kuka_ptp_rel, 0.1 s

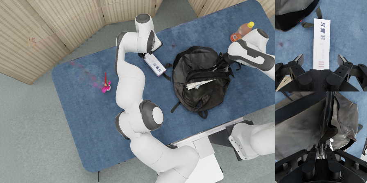R joints 6 3 -9 -141 35 128 36, 430 -188 137, -14 45 -88, -92 27 29, 12. L joints -146 -54 125 -86 35 107 88, 649 149 124, -21 -9 -97, -36 93 -1, 85. Camera 248 360 1383, 15 -5 -99, -31 -95 0

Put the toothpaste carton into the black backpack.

R: GRIP(0.0)
L: PTP_REL {A1 0.09, A2 0.04, A3 -0.05, A4 -0.09, A5 0.04, A6 0.06, A7 -0.10}
L: GRIP(85.0)
